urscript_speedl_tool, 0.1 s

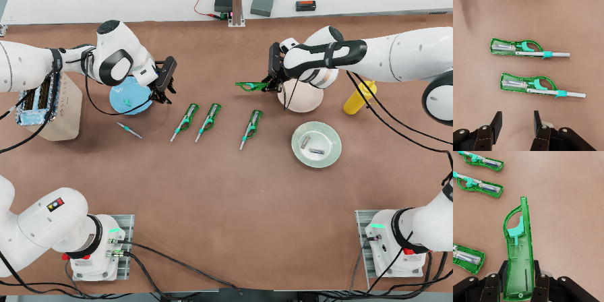R 138 969 617, -53 85 4, 8 0 100, 37. L -238 929 546, 31 95 -9, -31 1 -95, 46. Camera 1050, -2 95 32, 100 2 0

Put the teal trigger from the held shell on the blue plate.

speedl(in_tool([0.000, 0.000, 0.000, 0.00, 0.00, 0.00]), a=5) # right
rq_move(254) # right
speedl(in_tool([0.101, -0.059, 0.023, 0.05, 0.05, -0.10]), a=5) # left
rq_move(122) # left
